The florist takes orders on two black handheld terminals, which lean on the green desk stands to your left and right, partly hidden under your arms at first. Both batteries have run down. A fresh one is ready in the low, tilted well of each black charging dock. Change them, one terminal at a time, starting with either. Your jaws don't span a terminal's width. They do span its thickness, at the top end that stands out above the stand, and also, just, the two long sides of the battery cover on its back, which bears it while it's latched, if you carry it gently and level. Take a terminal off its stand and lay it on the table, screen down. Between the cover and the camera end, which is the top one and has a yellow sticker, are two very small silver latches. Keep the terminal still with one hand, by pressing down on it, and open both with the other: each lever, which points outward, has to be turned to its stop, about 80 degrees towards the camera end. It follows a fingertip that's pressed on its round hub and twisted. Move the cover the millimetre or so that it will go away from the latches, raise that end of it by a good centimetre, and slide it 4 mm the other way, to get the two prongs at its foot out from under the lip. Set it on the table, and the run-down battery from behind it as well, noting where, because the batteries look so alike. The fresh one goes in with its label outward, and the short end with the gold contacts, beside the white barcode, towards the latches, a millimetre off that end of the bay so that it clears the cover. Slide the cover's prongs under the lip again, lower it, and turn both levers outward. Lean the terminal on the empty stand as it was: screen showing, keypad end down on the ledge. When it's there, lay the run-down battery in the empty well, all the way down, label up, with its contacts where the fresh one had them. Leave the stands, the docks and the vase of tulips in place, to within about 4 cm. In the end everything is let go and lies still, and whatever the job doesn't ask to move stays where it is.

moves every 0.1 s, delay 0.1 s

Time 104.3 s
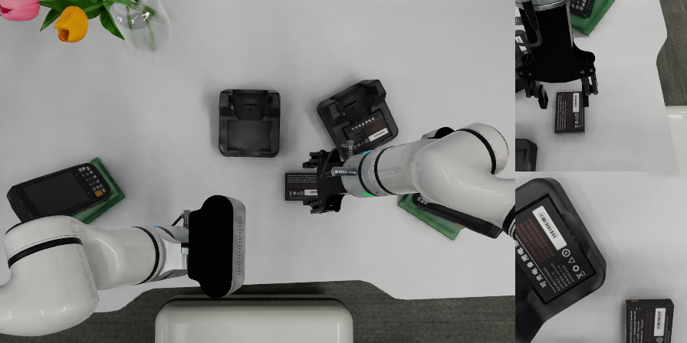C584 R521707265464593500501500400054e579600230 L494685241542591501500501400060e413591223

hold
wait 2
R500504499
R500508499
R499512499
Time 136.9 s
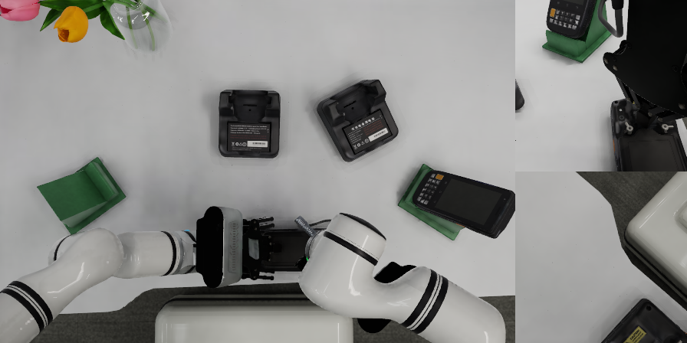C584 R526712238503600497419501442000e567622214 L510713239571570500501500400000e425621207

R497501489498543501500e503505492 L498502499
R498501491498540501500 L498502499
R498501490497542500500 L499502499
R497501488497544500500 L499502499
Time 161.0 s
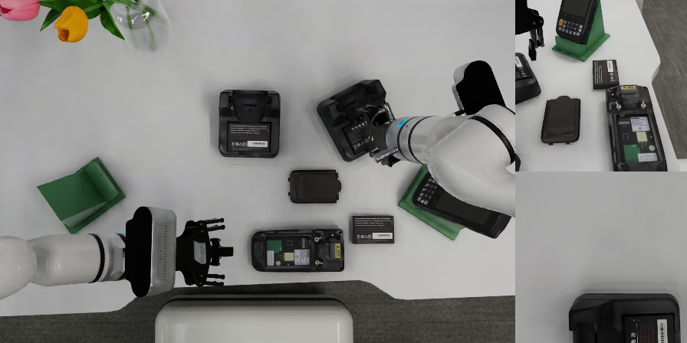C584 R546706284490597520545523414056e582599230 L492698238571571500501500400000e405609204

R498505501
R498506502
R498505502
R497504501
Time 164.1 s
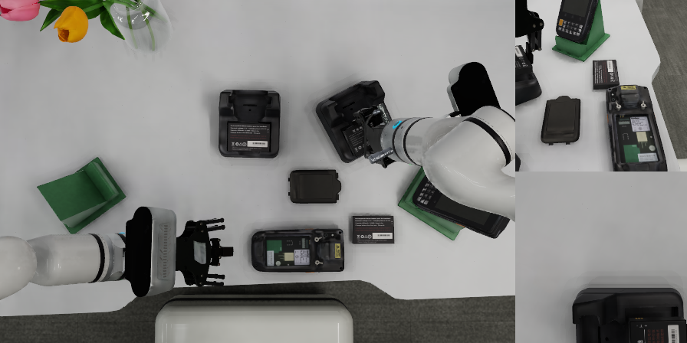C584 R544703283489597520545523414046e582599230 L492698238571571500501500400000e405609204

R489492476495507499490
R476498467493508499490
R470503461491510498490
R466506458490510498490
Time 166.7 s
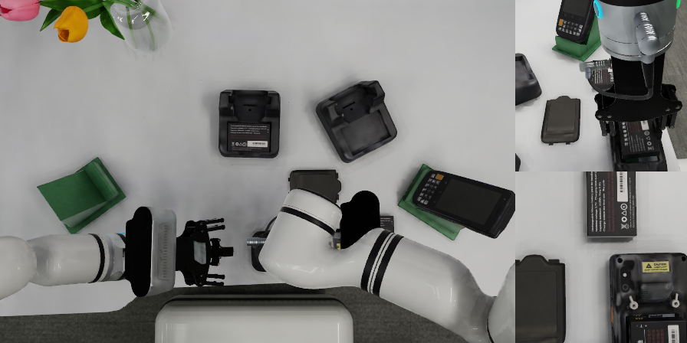C584 R513713238500599489502489401046e556608228 L492698238571571500501500400000e405609204

R500503501
R500502502
R500501502e498494504
R500500502502500500490e501494504
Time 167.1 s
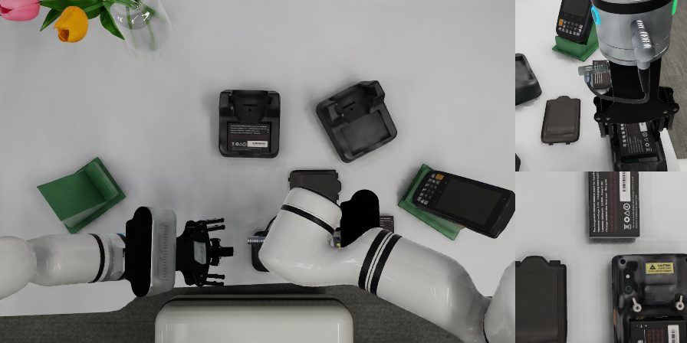C584 R513714238501599489502489401046e556608228 L492698238571571500501500400000e405609204

R500500503504500500490
R501501501505500500490
R502502500506500500490
R502502500505500500490
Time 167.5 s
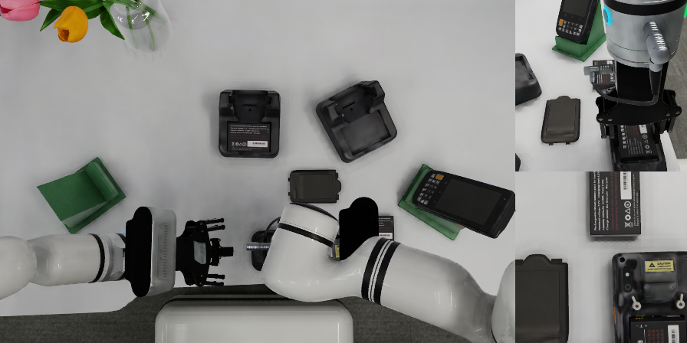C584 R513714239500600495502495400046e557607229 L492698238571571500501500400000e405609204

R501501501504500500490
hold
hold
R502500501
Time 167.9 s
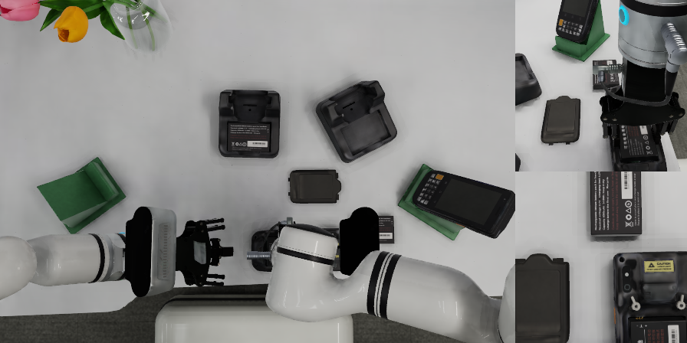C584 R513715239500600499502499400046e559608228 L492698238571571500501500400000e405609204

hold
hold
hold
hold
R500500500500500500514
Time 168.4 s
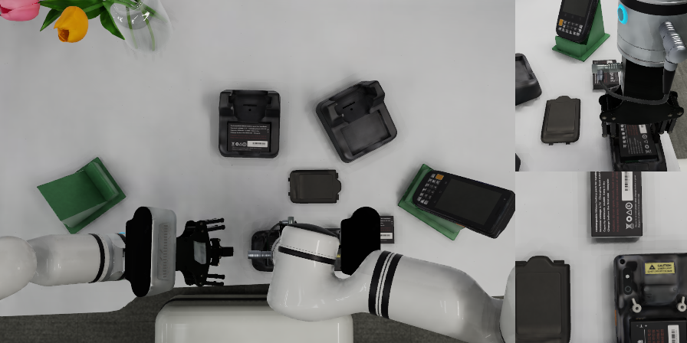C584 R513715239500600499502499400046e559608228 L492698238571571500501500400000e405609204

R500500500500500500508
R500500500500500500506
hold
hold
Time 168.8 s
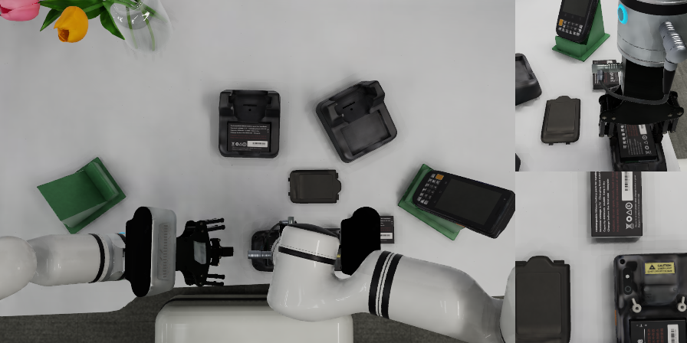C584 R513715239500600499502499400053e559608229 L492698238571571500501500400000e405609204

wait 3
R500498500
R500495500
R502490503
R503486506
R512489524500500500508
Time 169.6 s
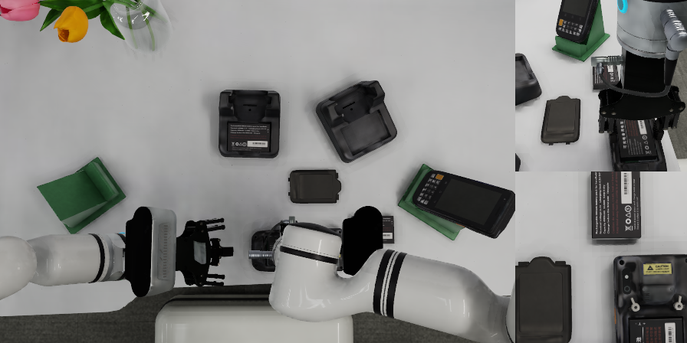C584 R514711239500600499502499400053e560606230 L492698238571571500501500400000e405609204

R520494539500500500508
R528499553502502499505
R528503555
R520507539
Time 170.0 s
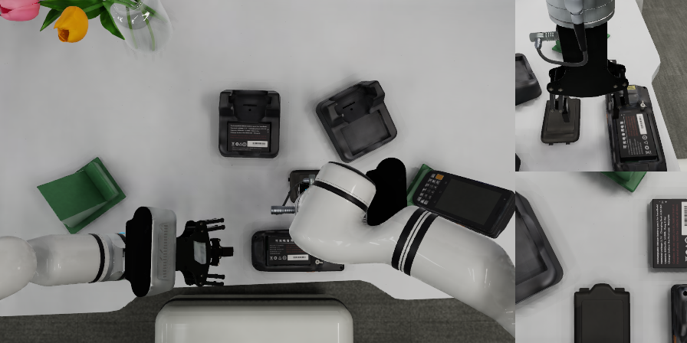C584 R522711256500600500503500400060e561604231 L492698238571571500501500400000e405609204

R508510519
R498509504
R497507500
R496504498
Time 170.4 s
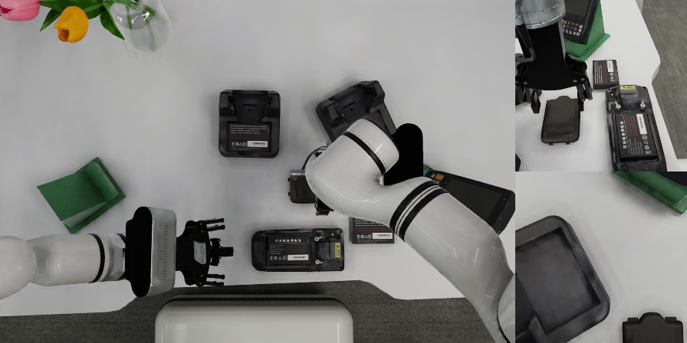C584 R527714265501600500502500400060e557604231 L492698238571571500501500400000e405609204

R496502499
R497501500
R497500499
R497500499
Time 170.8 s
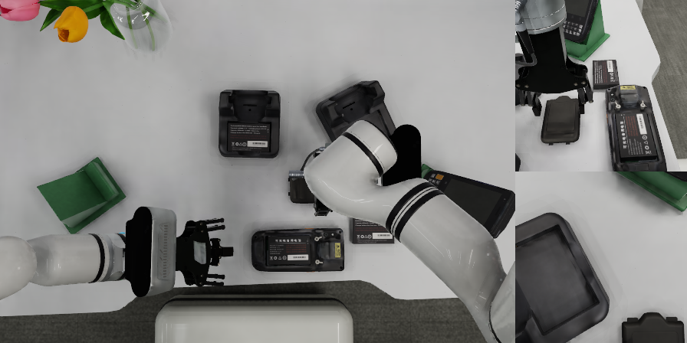C584 R526715265501600500502500400060e556605230 L492698238571571500501500400000e405609204

R498500500
hold
R497500499
hold
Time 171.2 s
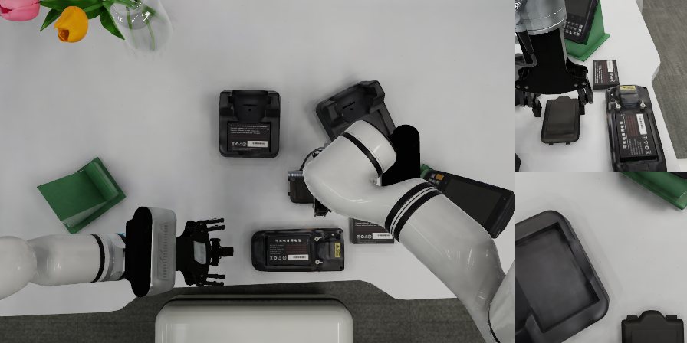C584 R526715265501600500502500400060e555605230 L492698238571571500501500400000e405609204

hold
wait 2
R500501501500501500500
R500502501
R500504500
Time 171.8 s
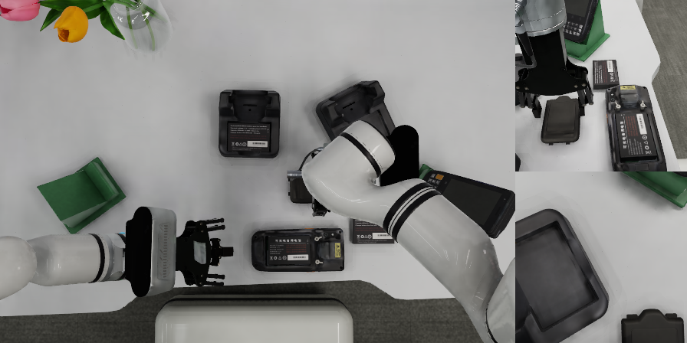C584 R526715265501600500501500400060e555605230 L492698238571571500501500400000e405609204

R500506500
R500504500
R499503500
R499504500
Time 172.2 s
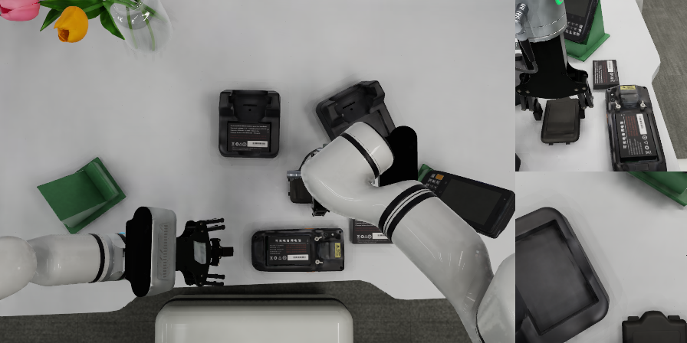C584 R526717265500600500501500400060e553606229 L492698238571571500501500400000e405609204

R499504499
R499503499
R500504500
R500504500
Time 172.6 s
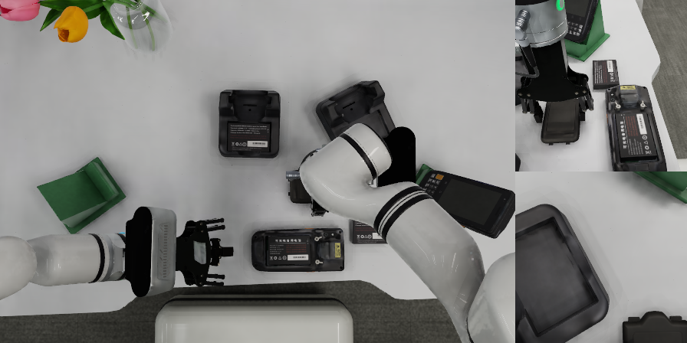C584 R526719265501600500501500400060e551607228 L492698238571571500501500400000e405609204

R499503500
R499503500
hold
hold
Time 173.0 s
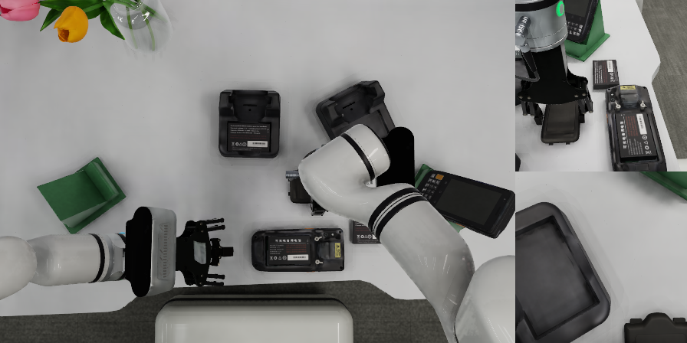C584 R525720265500600500501500400060e549607228 L492698238571571500501500400000e405609204

hold
hold
R500500500500500501460
R500500500500500501460
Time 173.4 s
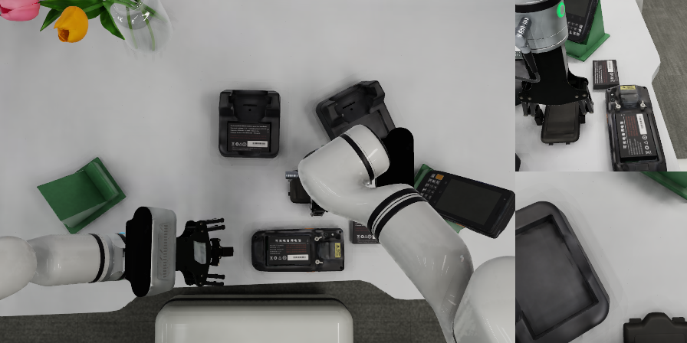C584 R525720265500600500501500400058e549607228 L492698238571571500501500400000e405609204

R502500500500501500460
R502500500500501500460
R502500500500500500460
R501496500
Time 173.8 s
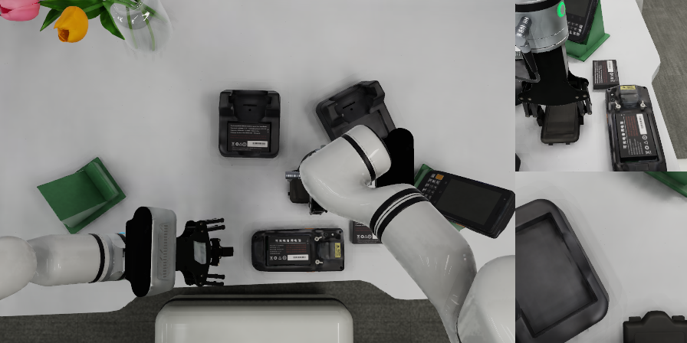C584 R525720265499600500501500400055e550607228 L492698238571571500501500400000e405609204

R501492500
R501482499
R501474498500500499490
R498476490500499497490
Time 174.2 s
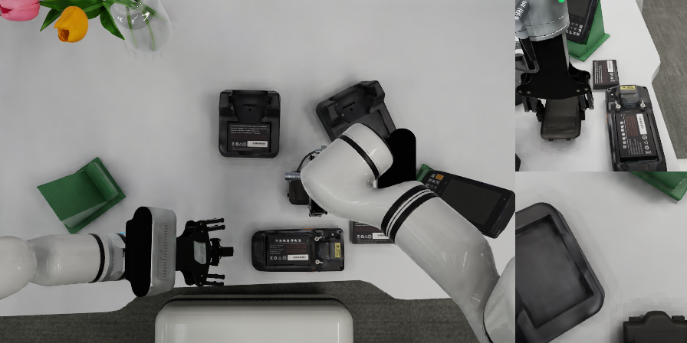C584 R524713264500600500500500400055e555604230 L492698238571571500501500400000e405609204

R495481482500499495490
R486489471500498494490
R483495464500498493490
R480498458499497493490
